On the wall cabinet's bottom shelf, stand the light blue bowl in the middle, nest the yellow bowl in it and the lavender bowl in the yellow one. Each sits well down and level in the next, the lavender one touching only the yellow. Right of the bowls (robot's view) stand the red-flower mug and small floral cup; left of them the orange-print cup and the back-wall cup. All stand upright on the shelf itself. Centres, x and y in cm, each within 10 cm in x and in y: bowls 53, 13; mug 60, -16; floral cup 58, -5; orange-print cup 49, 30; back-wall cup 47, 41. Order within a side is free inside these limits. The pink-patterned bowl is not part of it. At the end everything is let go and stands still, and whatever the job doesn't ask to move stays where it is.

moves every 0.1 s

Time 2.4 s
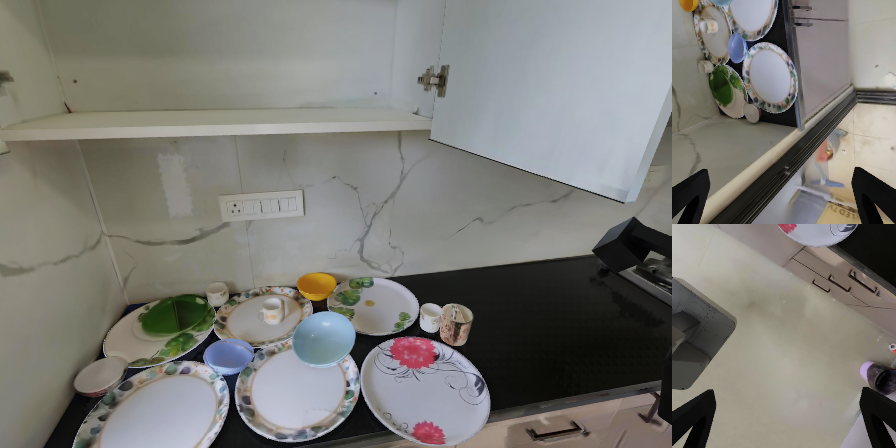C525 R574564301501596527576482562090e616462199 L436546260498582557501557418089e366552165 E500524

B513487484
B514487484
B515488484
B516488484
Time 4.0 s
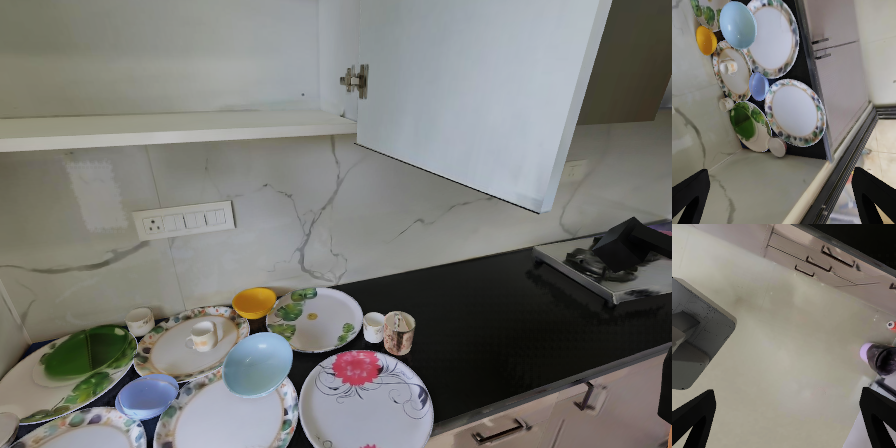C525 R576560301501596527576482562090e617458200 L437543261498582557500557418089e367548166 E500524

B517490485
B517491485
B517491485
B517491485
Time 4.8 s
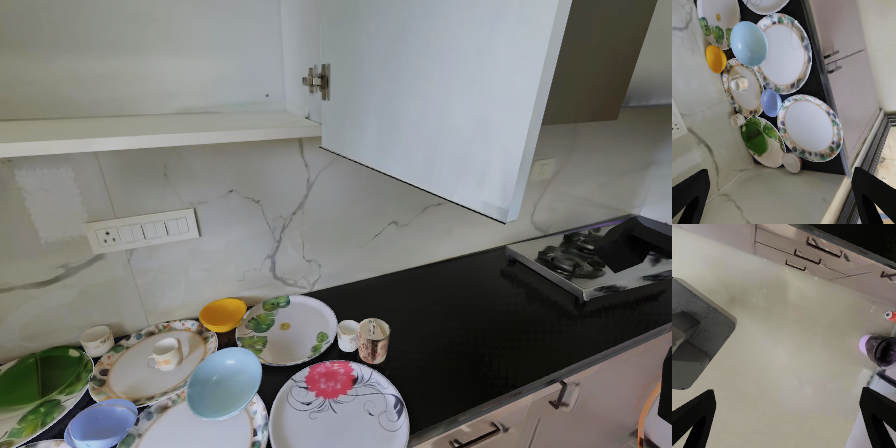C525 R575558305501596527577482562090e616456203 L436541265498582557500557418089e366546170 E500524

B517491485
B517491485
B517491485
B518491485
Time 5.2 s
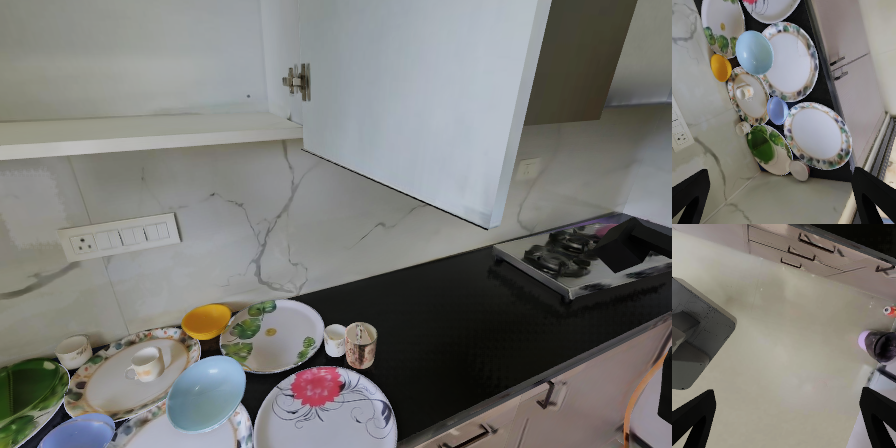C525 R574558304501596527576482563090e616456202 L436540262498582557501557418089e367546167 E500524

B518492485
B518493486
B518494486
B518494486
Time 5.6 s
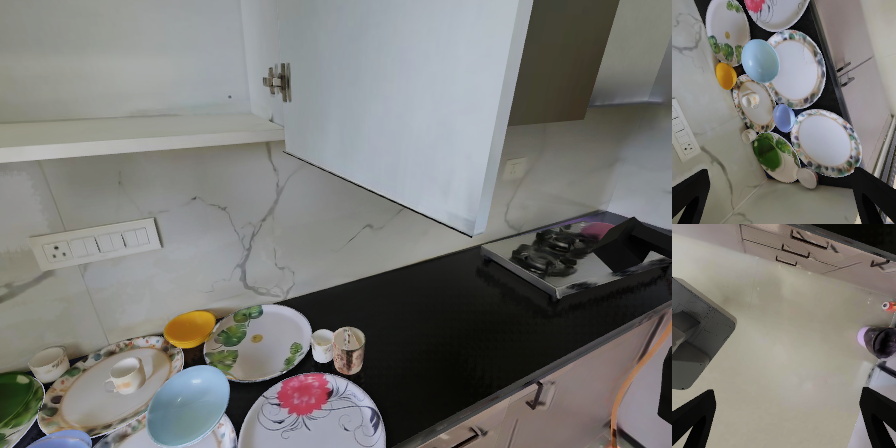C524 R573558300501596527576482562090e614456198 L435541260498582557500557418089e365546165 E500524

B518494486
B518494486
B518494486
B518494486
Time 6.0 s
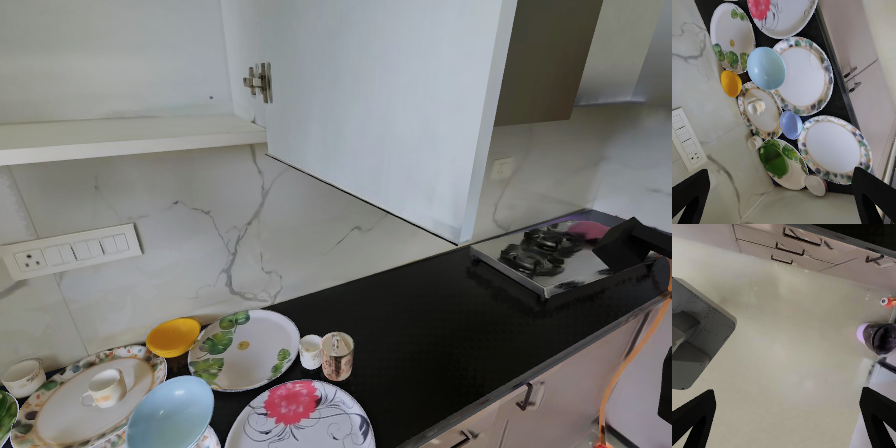C525 R572561299501596527576482562090e613459198 L433543260498582557500557418089e363549165 E500524

B518494486
B518494486
B518494486
B518495486
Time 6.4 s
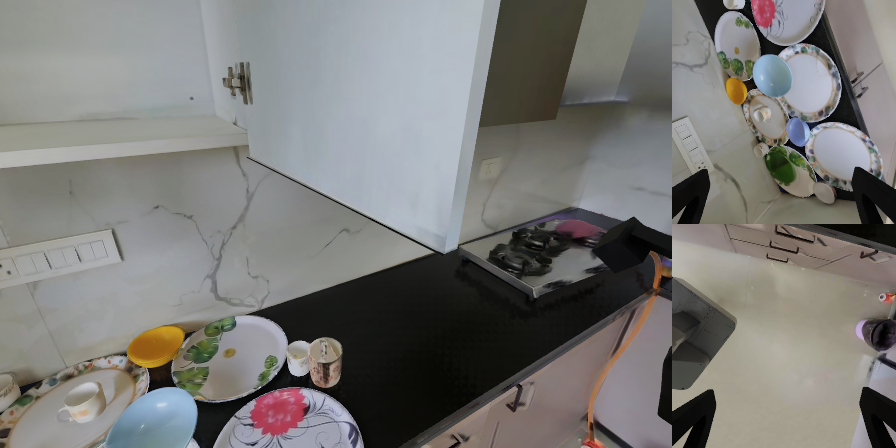C524 R577559302501596527577482562090e617457200 L438542262498582557500557418089e367547168 E500524

B518495487
B518495486
B519494486
B519495486
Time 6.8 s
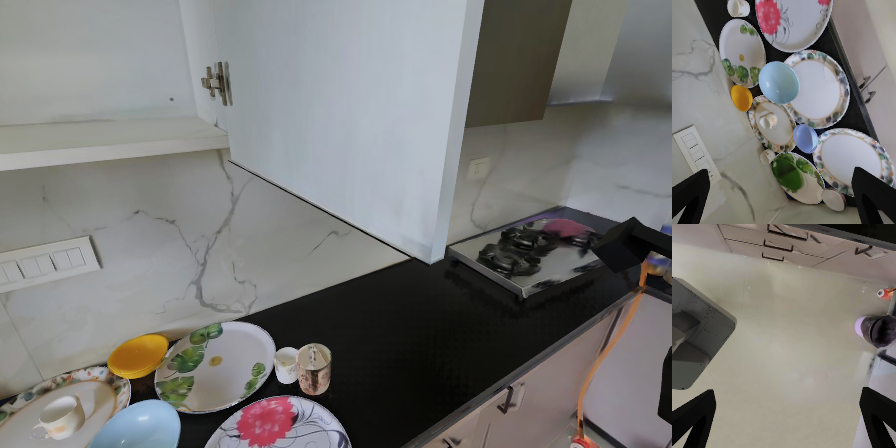C524 R576562300501596527577482562090e616460198 L437544261498582557500557418089e366550166 E500524

B519495486
B520496486
B520496486
B520497486
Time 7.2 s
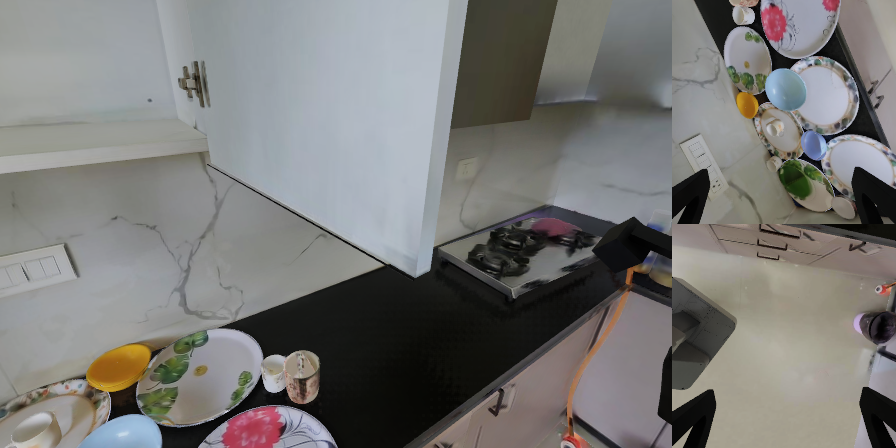C524 R573557307501596527576482562090e614455205 L435539267498582557500557418089e365545172 E500524

B520497487
B519497486
B519497486
B519497486
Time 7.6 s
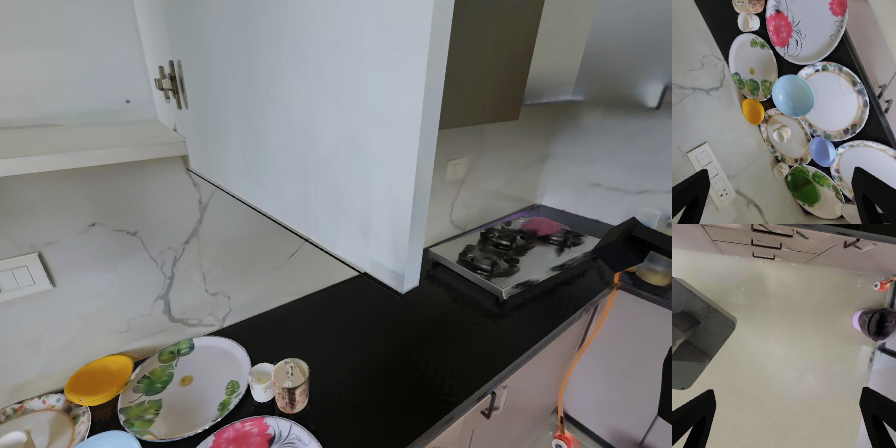C526 R575560301502596527577482561090e614458199 L436542262499582557499557418089e364548168 E500524

B520497486
B520497486
B520497486
B520497486
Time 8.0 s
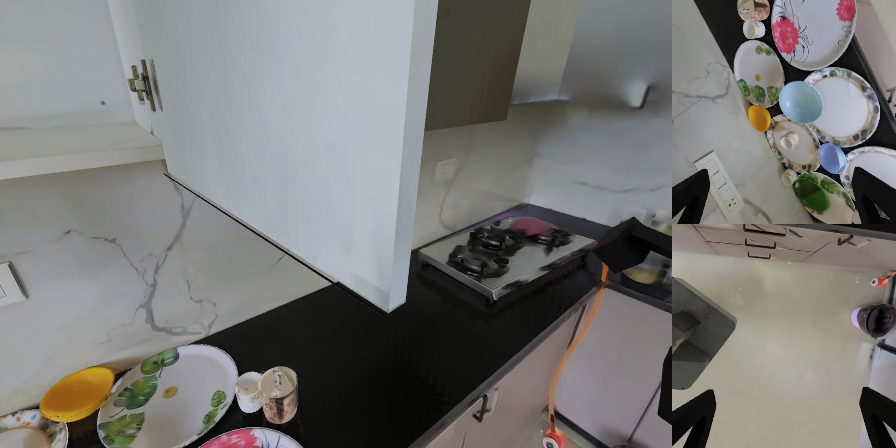C525 R576561302501596527576482562090e617459200 L437543261498582557501557418089e367549166 E500524

B520497486
B520497486
B515498491
B510498495
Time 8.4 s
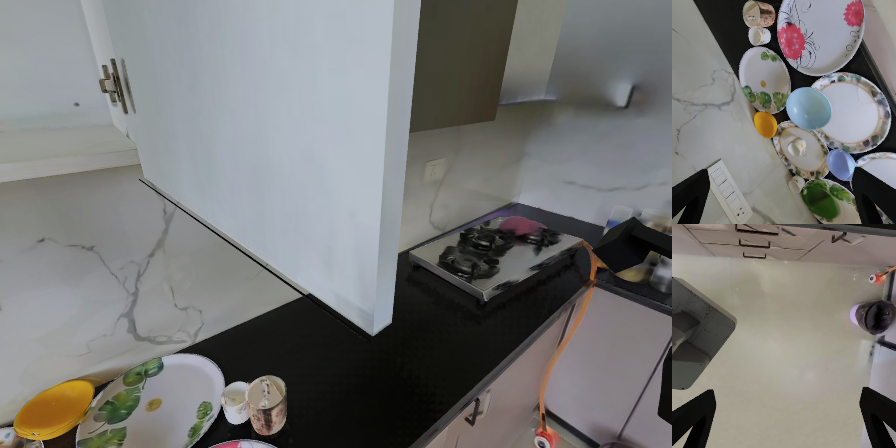C525 R574558301501596527576482563090e616456200 L436541259497582557501557418089e367546163 E500524

B505499498
hold
hold
E726517
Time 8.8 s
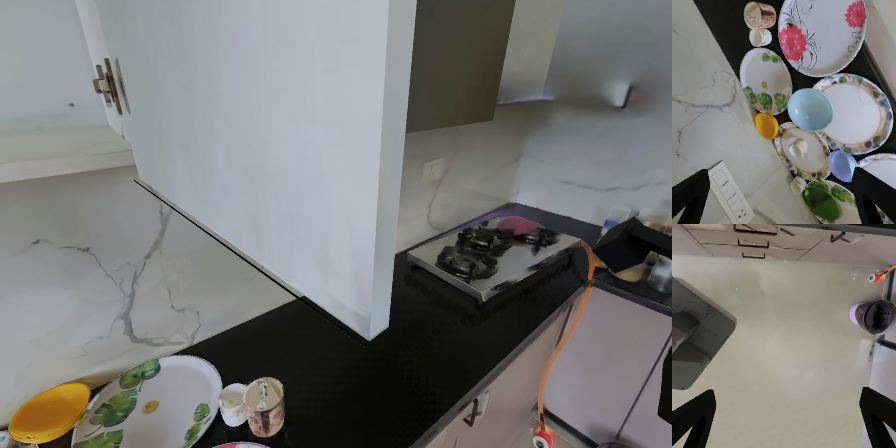C525 R574558301501596527576482563090e617456200 L436541259497582557501557418089e367546163 E505525

E726517
E691507
E618500
E547500
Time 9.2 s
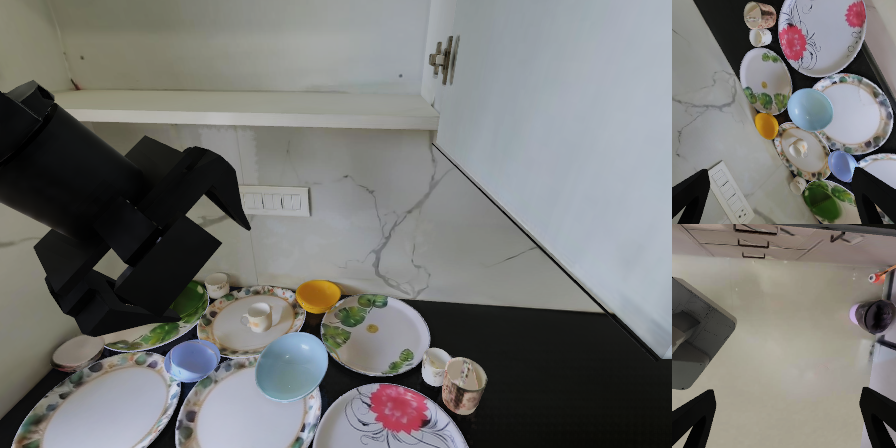C528 R602560243520596519598482492090e561458141 L475542310538582542443557441089e358548290 E544528

E506500
hold
hold
L502501502500500500460
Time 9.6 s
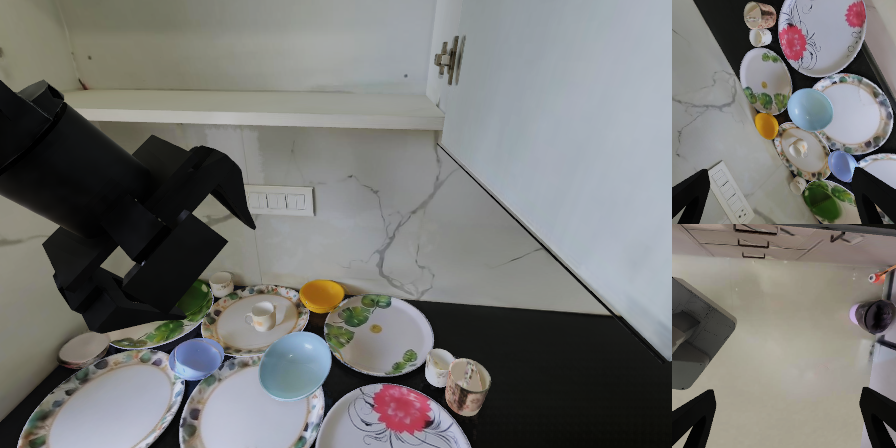C528 R602560241520596518598482490090e560458140 L476542311539582542442557442082e359547292 E545528

L503501505500500500460
L510503515500500500466e498481491
L517506524500500500486e500472494
L525515539499499500500e506467508
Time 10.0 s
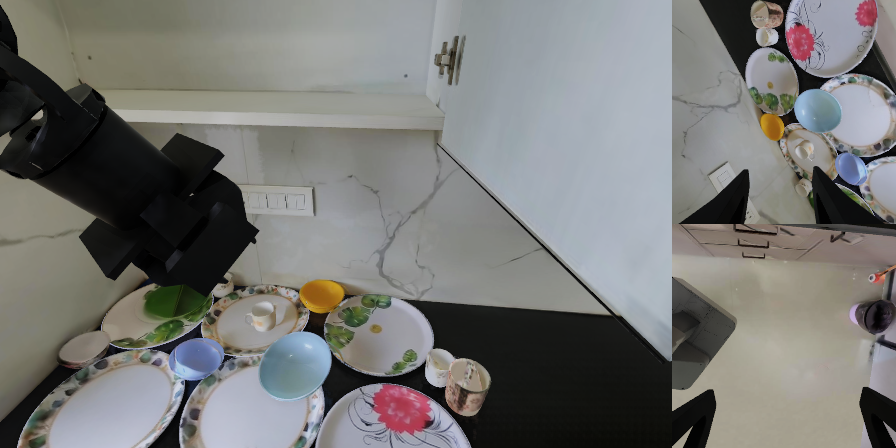C528 R602560241520596518598482490090e560458140 L480543316540581543443559442039e360543293 E545528

L532522550e514469526
L536535557499498501500e520474539
L541546561e525480550
L539560560e525488549
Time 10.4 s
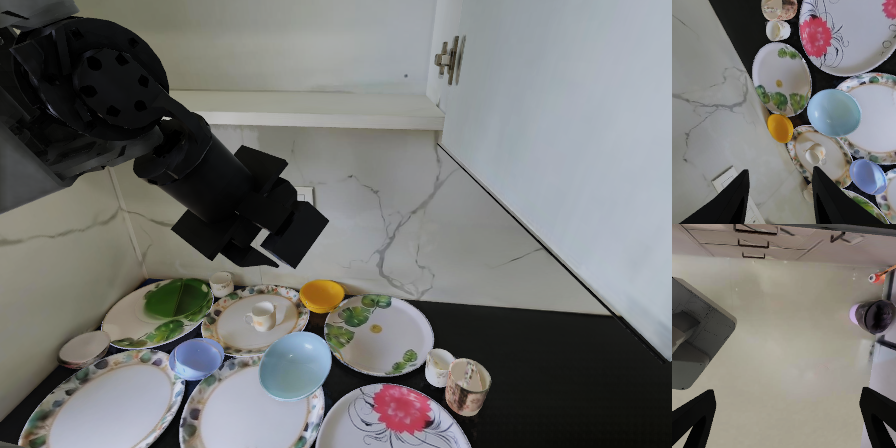C528 R602560241520596518598482490090e560458140 L489550332539580545444559442039e363536300 E545528

L537571559498499502500e526494548
L529583551498499502500e521499539
L522591545498499502500e518503532
L510596533497499502500e511503520
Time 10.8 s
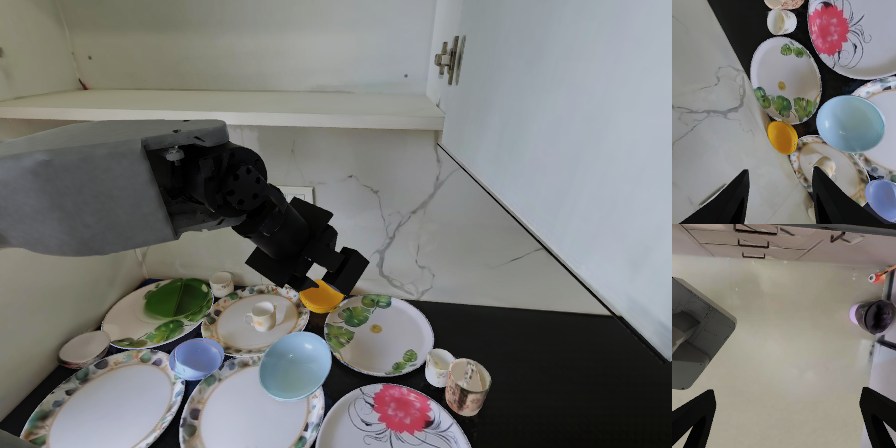C528 R602560241520596518598482490090e560458140 L497569347539581545445559441039e368535310 E545528

L500591522498499502500e506503511
L489580510498498501500
L485567506501498499500
L478563504
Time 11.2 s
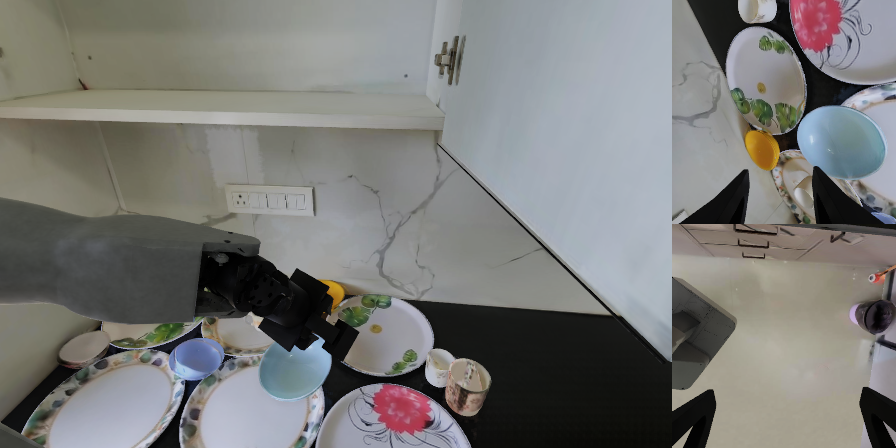C528 R602560241520596518598482490090e560458140 L494605354539580547448561440039e369536312 E545528

L473564501501498500500
L468561502502497498500
L465559502502497498500
L459557502502497498500
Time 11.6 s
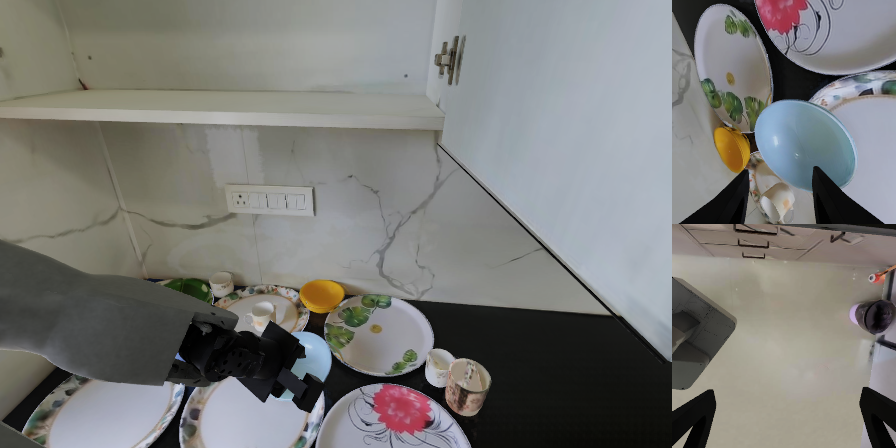C528 R602560241520596518598482490090e560458140 L482630355540576550452564441039e368535309 E545528

L457554504502497498500
L453549506502496498500
L453542510503497498500
L459530512502498499500e506487505
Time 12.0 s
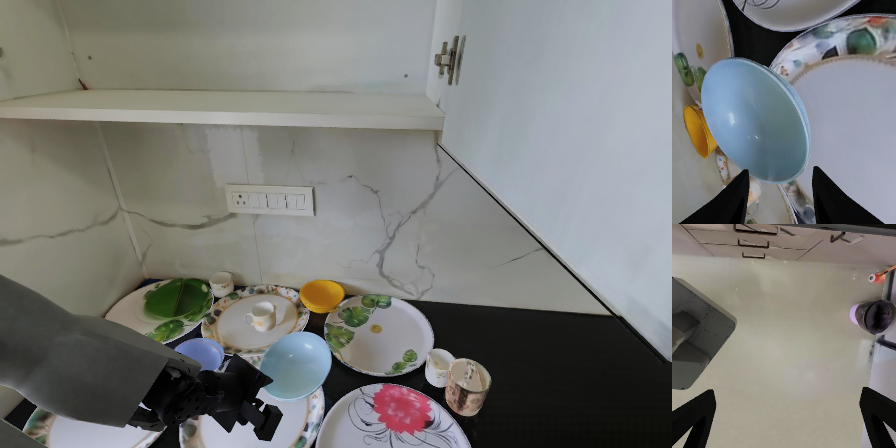C528 R602560242520596518598482490090e560458140 L465648357541573555457568441039e367533308 E545528

L465521512501498500500e509484509
L476512509e509485510
L480512503
L488507500
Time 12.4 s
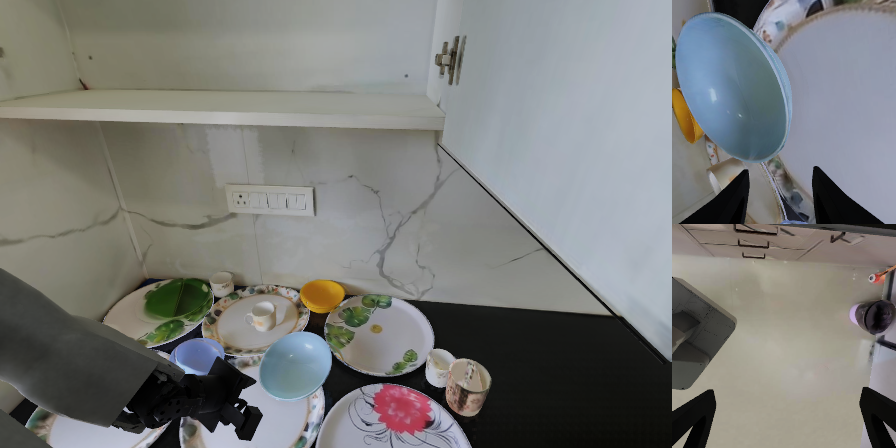C528 R602560241520596518598482490090e560458140 L458653360541572556457569441039e370529310 E545528

L497501501
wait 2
L501502501
L502504501
L506510505
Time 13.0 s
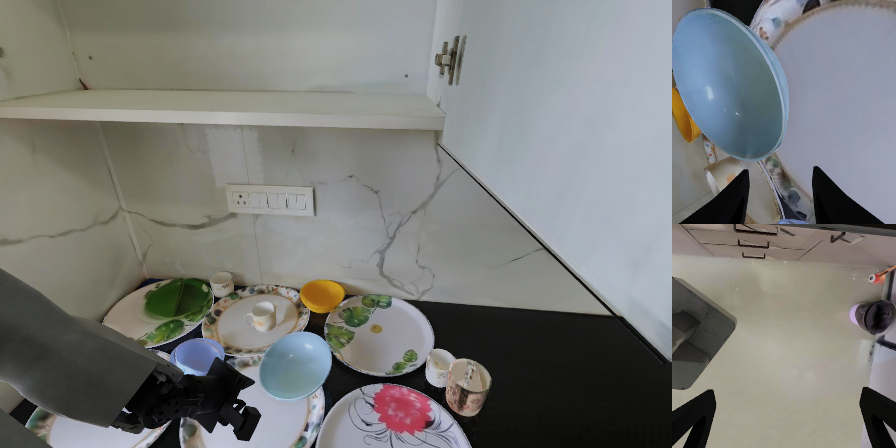C528 R602560241520596518598482490090e560458140 L457653361540573556457569441039e370530311 E545528

L510515509499499499500e510512520
L515522513e513520527
L516528514
L514532511
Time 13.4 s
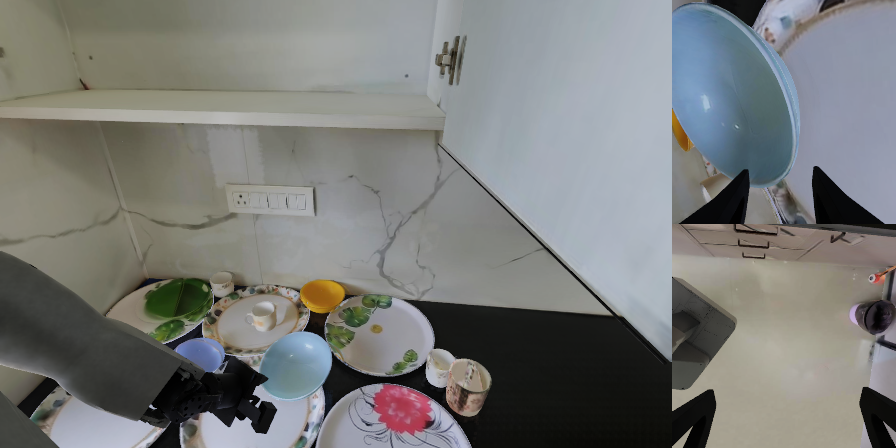C528 R602560241520596518598482490090e560458140 L463661367541572556459570441039e374537319 E545528

L516527511
L512518510
L509512508
L506507505500500500461
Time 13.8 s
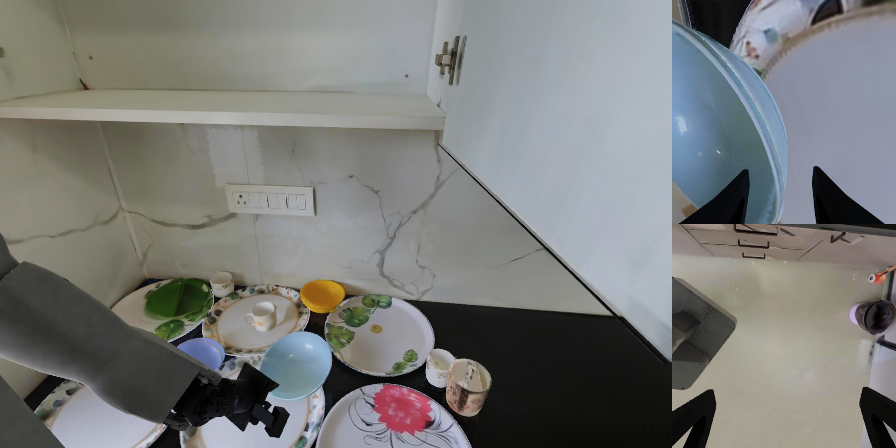C528 R602560241520596518598482490090e560458140 L467668370541573555459569440032e376545324 E545528

L503504504500500500461
L502502502500500500476
L501501501
hold
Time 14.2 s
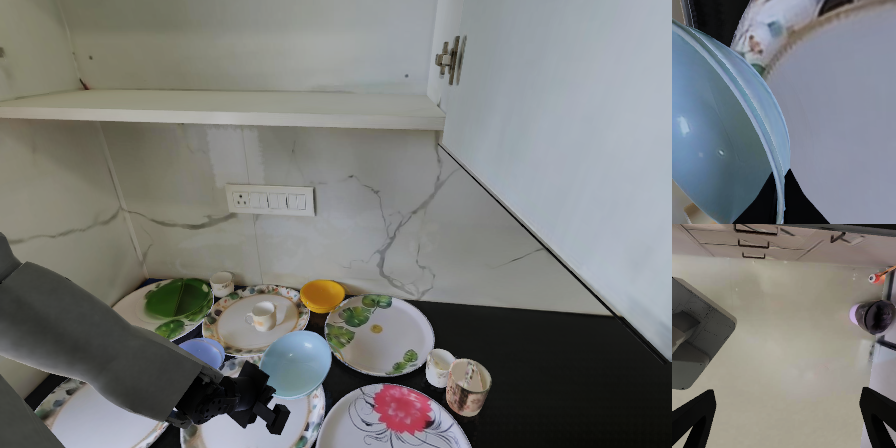C528 R602560241520596518598482490090e560458140 L467668371541572556459569441004e376545324 E545528

L500502499
L500502499
hold
L500499499
L500496499
L500484499
L499472500
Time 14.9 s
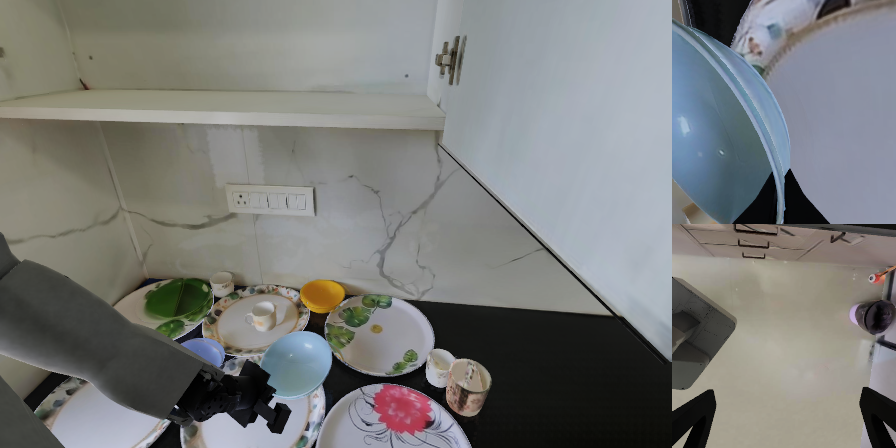C528 R602560241520596518598482490090e560458140 L467667371540573555458568440004e376545324 E545528

L504450502501499500497
L509434507502498499497
L513424505503498499497
L511423500503498500497
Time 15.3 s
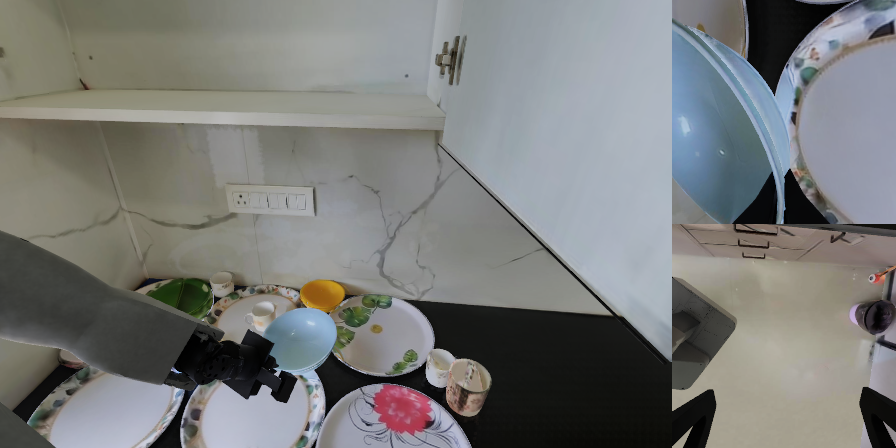C528 R602560241520596518598482490090e560458140 L471643370538576553459565436004e372531315 E545528

L508425494502498501497
L508425492502498501497
L505425489
L504426487502498500497
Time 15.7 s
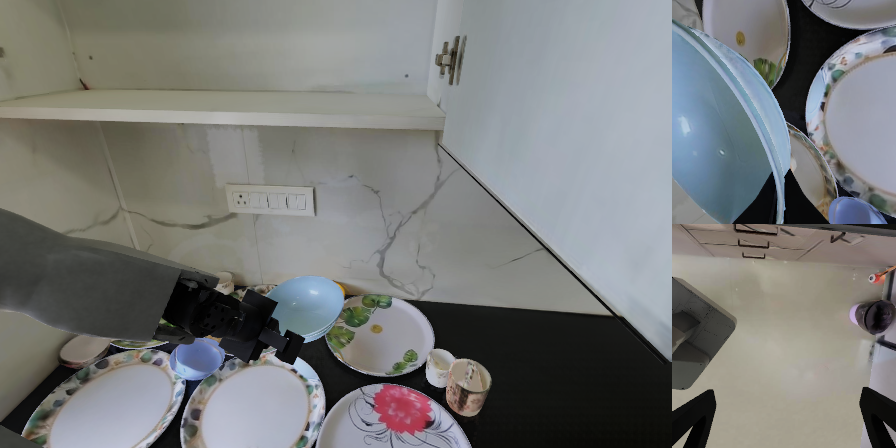C528 R602560241520596518598482490090e560458140 L474616365535578552459563434004e368518301 E545528

L500427485502497501497
L500427486503498501497
L497429485503498501497
L496429485502497501497e490493450
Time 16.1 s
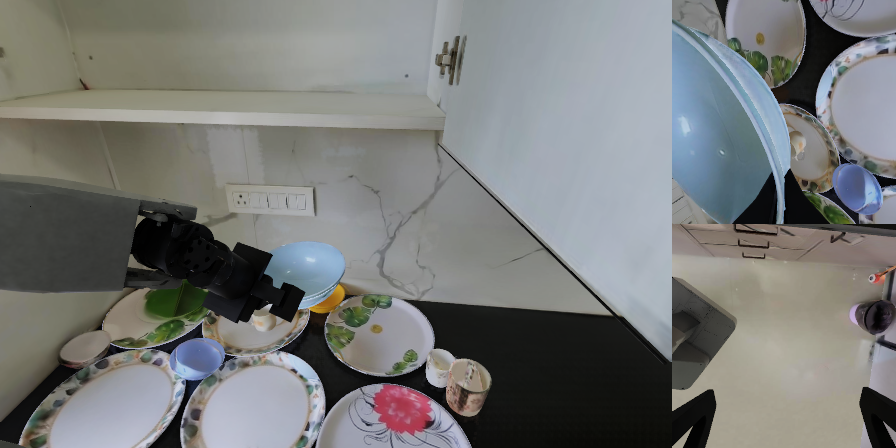C528 R602560241520596518598482490090e560458140 L474588357531580552460560431004e366509283 E545528

L494428485503497501497e490498451
L494426486503498500497
L492427487503498500497
L487430488502496501497
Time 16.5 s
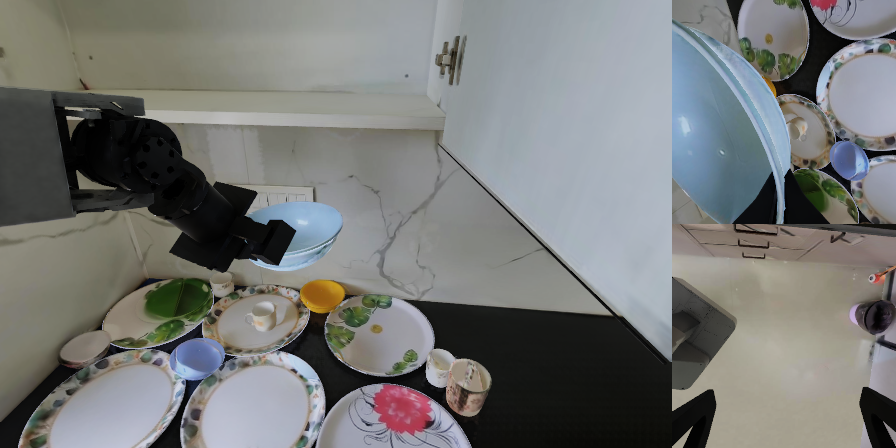C528 R602560241520596518598482490090e560458140 L472561349528582550460558429004e364508267 E545528

L485428493503496501497
L483428496503496501497e501497471
L479429501502496501497e502496478
L479429505502496500497
